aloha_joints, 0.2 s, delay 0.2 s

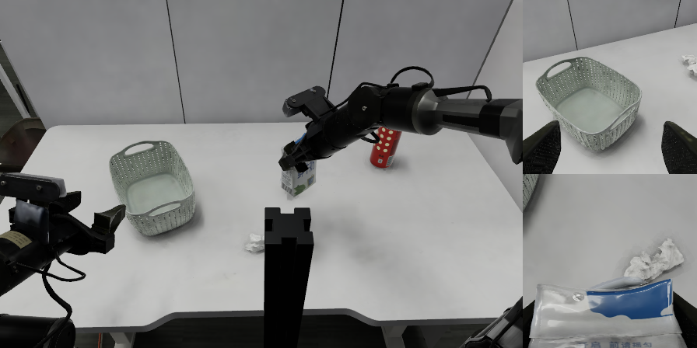R joints 32 96 -64 14 29 -21, 351 -60 181, 44 42 -79, 68 -73 -2, 68. L joints -3 10 -16 -21 35 27, 170 254 237, 88 -24 -42, -30 -95 -7, 69. Camera -193 8 657, 72 0 -70, 1 -100 0
[-0.058, 0.170, -0.275, -0.359, 0.613, 0.474, 0.69, 0.559, 1.668, -1.121, 0.240, 0.498, -0.372, 0.68]

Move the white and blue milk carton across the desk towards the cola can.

[-0.587, 0.793, -0.148, -0.684, -0.231, 0.979, 0.43, 0.198, 1.729, -1.098, 0.714, 0.526, -1.108, 0.58]
